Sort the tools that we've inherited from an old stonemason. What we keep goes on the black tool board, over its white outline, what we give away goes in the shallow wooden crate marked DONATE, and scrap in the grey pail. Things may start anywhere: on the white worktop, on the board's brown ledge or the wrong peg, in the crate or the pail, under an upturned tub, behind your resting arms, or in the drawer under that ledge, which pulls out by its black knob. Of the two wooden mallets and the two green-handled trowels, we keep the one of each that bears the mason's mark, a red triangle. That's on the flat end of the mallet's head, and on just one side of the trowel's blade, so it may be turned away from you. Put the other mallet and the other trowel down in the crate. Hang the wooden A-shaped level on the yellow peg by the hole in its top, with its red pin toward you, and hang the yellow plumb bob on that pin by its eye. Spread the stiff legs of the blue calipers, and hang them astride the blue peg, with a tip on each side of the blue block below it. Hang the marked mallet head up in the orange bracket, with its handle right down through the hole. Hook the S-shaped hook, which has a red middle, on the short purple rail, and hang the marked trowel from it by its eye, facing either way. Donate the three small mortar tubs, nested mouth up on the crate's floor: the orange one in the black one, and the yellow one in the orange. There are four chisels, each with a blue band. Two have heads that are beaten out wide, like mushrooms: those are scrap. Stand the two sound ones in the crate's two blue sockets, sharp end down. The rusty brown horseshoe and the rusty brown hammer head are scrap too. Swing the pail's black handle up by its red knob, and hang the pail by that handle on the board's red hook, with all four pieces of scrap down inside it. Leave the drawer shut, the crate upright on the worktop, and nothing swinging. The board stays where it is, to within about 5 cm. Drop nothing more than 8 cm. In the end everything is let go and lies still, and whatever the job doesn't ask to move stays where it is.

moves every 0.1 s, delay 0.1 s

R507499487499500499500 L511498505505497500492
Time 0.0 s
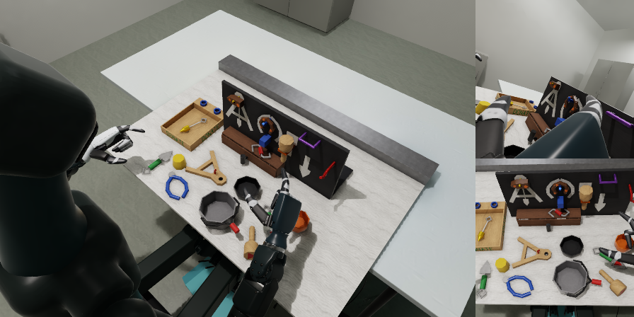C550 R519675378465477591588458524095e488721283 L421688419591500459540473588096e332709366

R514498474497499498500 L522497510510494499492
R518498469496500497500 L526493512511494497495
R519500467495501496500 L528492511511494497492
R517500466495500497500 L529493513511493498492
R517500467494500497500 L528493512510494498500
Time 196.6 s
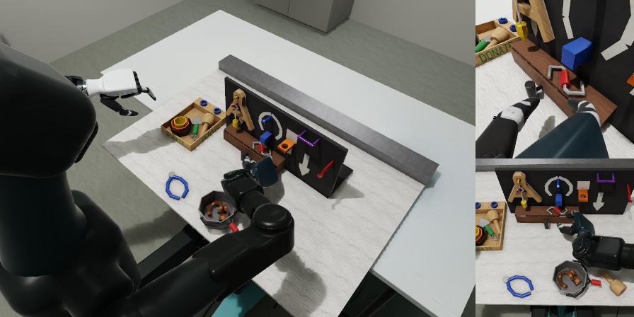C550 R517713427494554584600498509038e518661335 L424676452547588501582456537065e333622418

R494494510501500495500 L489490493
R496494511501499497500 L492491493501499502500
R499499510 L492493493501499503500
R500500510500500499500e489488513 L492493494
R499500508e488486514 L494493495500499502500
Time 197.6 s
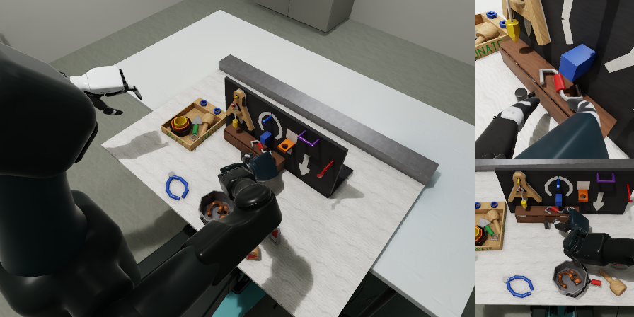C550 R519714432499555584599491507038e510655344 L416670447539592503583463542065e323620409

R496495505 L499498498
R496496504
R497498503
R497498502
R498498501
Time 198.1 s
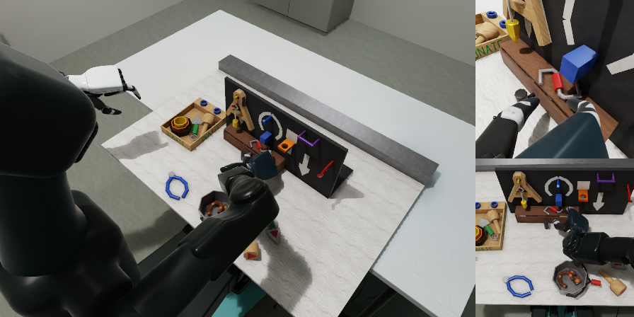C550 R518714433499555583599490507037e508653346 L415670447539592503583464542065e322620408

hold
hold
hold
hold
R500500502500501501492
R501499503500503503492
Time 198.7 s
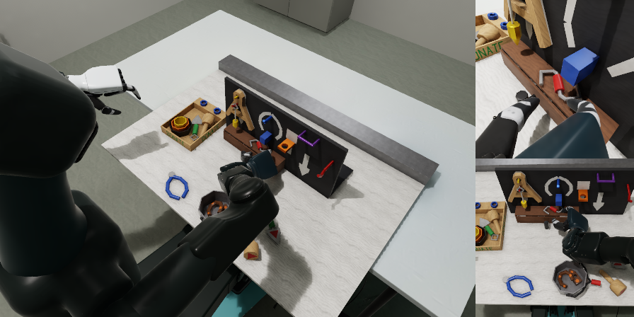C550 R518713434499555584599491507036e508652346 L415670446539592503583464541065e322620408

R501498504501503504500
R500498504501503503500e491492508
R502498504501504503500e489490509
R499493508501503501500
R498493508502502502500
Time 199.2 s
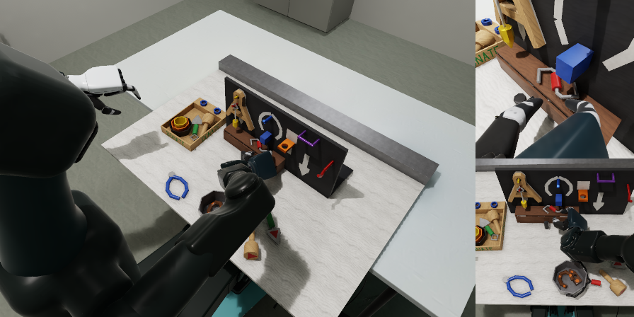C550 R518714434500554584600498501030e506651348 L415670446539592503583464541065e322620408

R501494507502503503500
R502494506502504503500e492494506
R503494507502504503500e491493507
R502494511
R503496513502501500500
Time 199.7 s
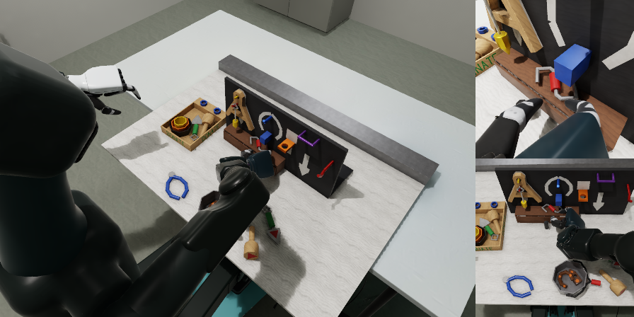C550 R518714436502555584600504495029e503649350 L415670446539592503583464541065e322620408

R502498514
R500500500500500500500
R500500500500500500500
R500497495
R500499496
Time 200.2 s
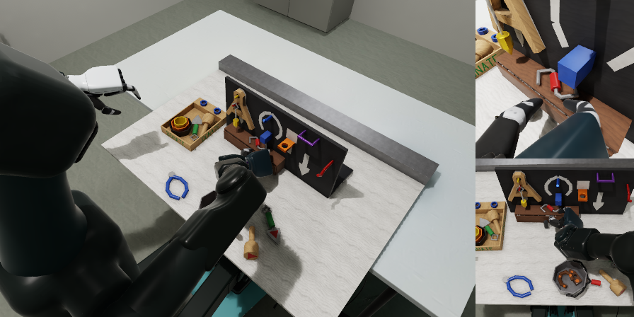C550 R517714437501555584600505495027e501649351 L415670446539592503583464541065e322620408

R502499497e503498498
R503499499
R503499499
R502499499
R502500499
R502499499
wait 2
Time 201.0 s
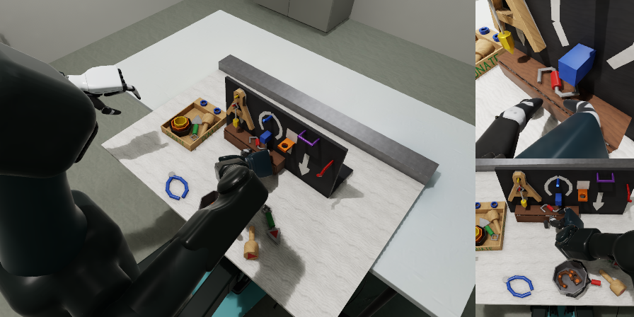C550 R517714436501555584600506495027e502648351 L415670446539592503583464541066e322620408

hold
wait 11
R498495490
R496490480
R497487477501499504500
R501486478502499507500
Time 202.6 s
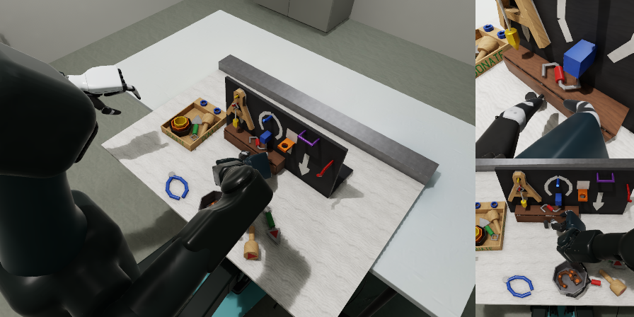C550 R515712431500555583600506497027e505645348 L415670446539592503583464541066e322620408

R507487476503499512500e524477479
R510488473504499516500e529479472
R513487469506498517500
R515487466508499518500
R517489461508499518500
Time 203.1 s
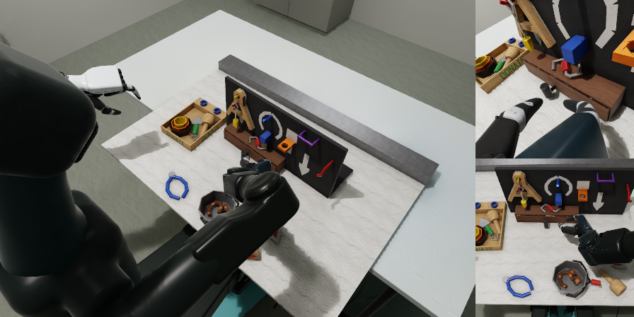C550 R514706420483547587596528503027e517638337 L415670446539592503583464541066e322620408

R518491458509499516500
R516496467506501511500
R515497467505501509500e525515454
R511494466508499509500e525519447
R513498459508500511500
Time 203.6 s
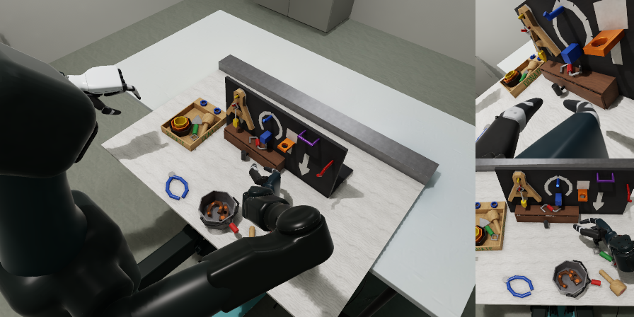C550 R518699407471529591588544514027e530638317 L415670446539592503583464541066e322620408

R519502455506502509500
R516498456507501506500
R514495457508500505500e511520440
R511500470504501504500e507522454
R513504467502503502500
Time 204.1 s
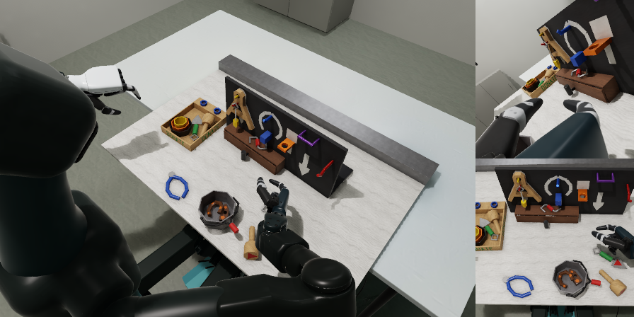C550 R522694391466513593583550524027e537644294 L415670446539592503583464541066e322620408

R511503462503501500500
R510496459506500500500e499511449
R511499471503501500500e498513460
R511504468501502499500
R508502463501501497500
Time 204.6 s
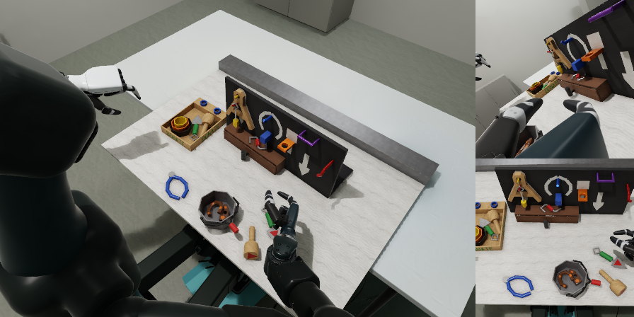C550 R526691377466506594584546528027e538648275 L415670446539592503583464541066e322620408

R508495459503500496500
R509498472502501498500e493504466
R510499471500502496500e491504465
R508499465499501493500
R508500457498500492500
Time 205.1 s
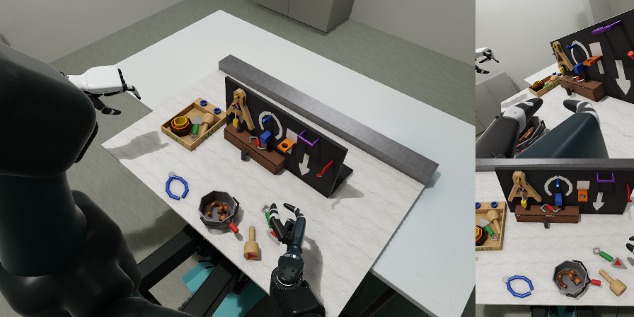C550 R528687365465504594588536531027e535648261 L415670446539592503583464541066e322620408

R508500470499501495500
R509498471498501493500
R507495467496500489500e485488467
R508493464496500489500e483486465
R510497460493501488500
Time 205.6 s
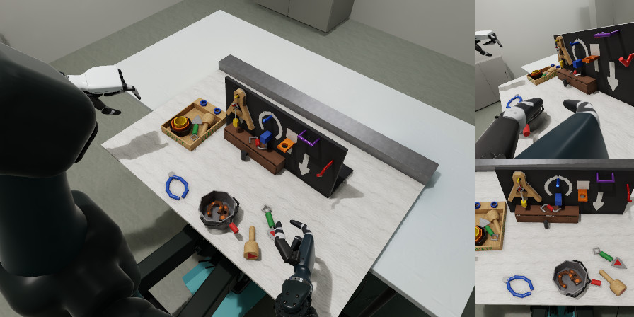C550 R531684351465512593592521532027e530642248 L415670446539592503583464541066e322620408

R510500458491500486500
R508497471494500491500
R509497473492500491500
R507496472489499487500
R509493470488498485500
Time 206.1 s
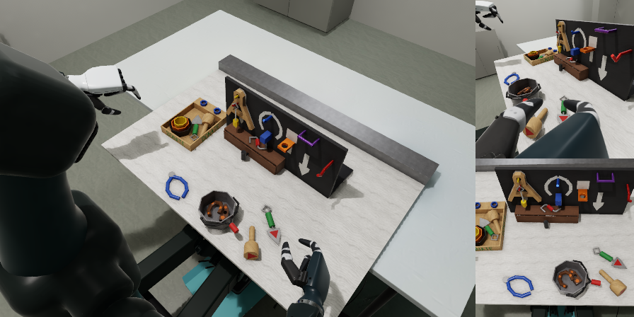C550 R534683336467530590595507532027e523634236 L415670446539592503583464541066e322620408

R509491473489498486500
R507493483493499491500
R506494486492499492500
R504497487491497491500
R505495488492498491500
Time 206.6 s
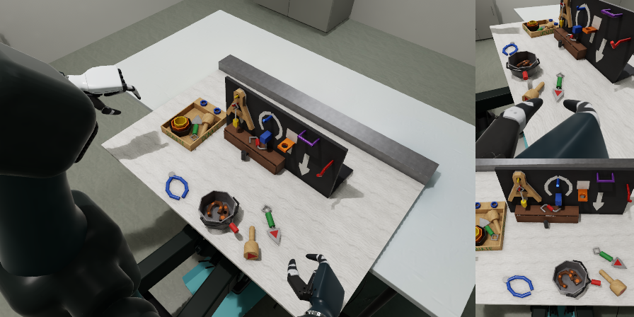C550 R537681327472550582593495536027e516626230 L415670446539592503583464541066e322620408

R505496489492498493500
R503497491492498494500
R504496493493498494500
R503497494494498496500
R503498494494498496500
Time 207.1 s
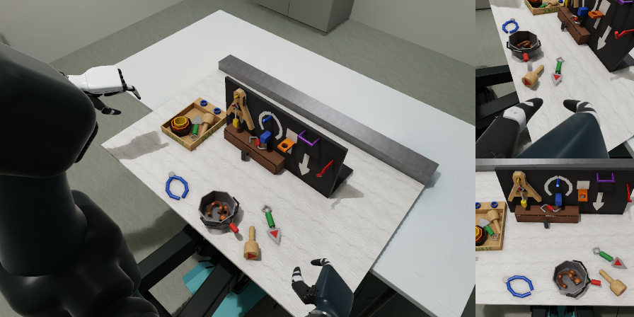C550 R538680323475563573591489541027e513624228 L415670446539592503583464541066e322620408

R504499494493498495500
R502499496495498497500
hold
hold
hold
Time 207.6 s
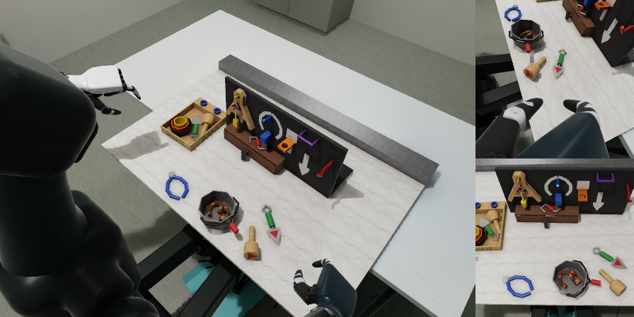C550 R539679321476570568589487544027e512623227 L415670446539592503583464541066e323620408

hold
L514506497503505504500
L528512494506509509500
L526509493505508507500
L528508492505508505500
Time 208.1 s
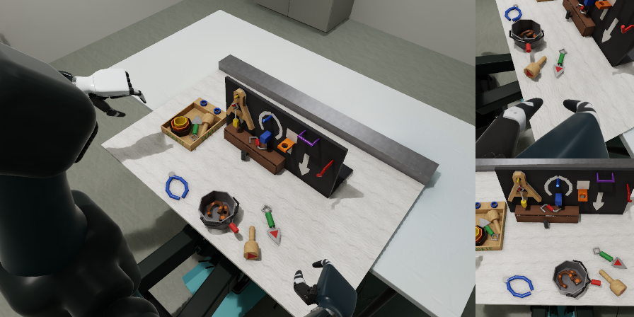C550 R539679321476570567589488544027e512623227 L420672445532595505588468534066e327620412

L530511494506509506500
L534514492506510507500
L536514491505508505500
L536514492505506503500
L537516490505507503500
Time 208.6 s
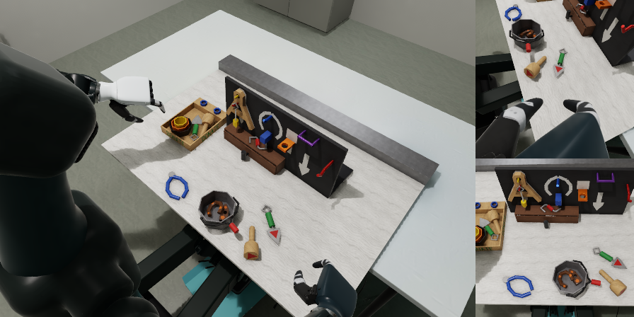C550 R539679321476570567589488544027e512623227 L435677442525596511594473519066e340620422

L524512493503505502500
L523513493501503501496
L527514495501501499500
L535518491502502499500e533520516
L523515492e521518511
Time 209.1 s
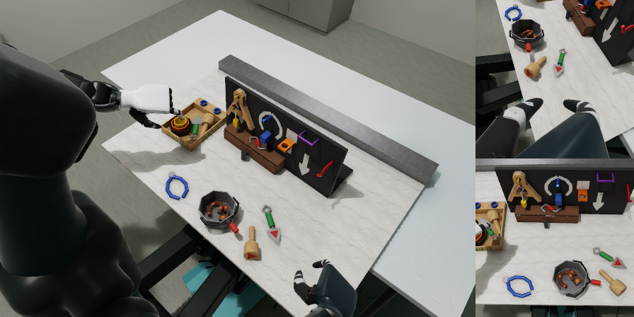C550 R539679321476570567589488544027e512623227 L448682439525596515595473512066e354623429

L523515492498499498500
L527516494497497497500
L534519490496498496500
L522515491497499498500e519525507
L522515492494496496500e517531506
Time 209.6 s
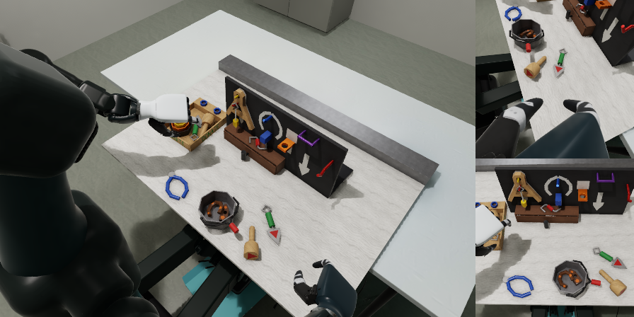C550 R539679321476570567589488544027e512623227 L462688435530594514594469514066e366632434

L527516492491493494500
L530520490491493494500
L531520488489492493500e515579496
L531522489485489492500
L528526489481488492500
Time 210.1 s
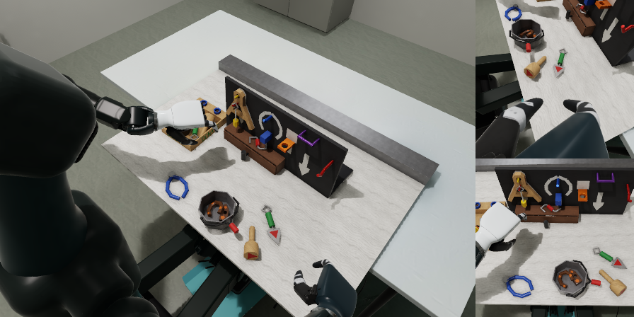C550 R539679321476570567589488544027e512623227 L476691432539592508588460527066e375653434

L527525488481488492500e522585471
L525520490481487492500e524577466
L524520489480488493500
L523519489481489494500
L522516491482488494500e531551457
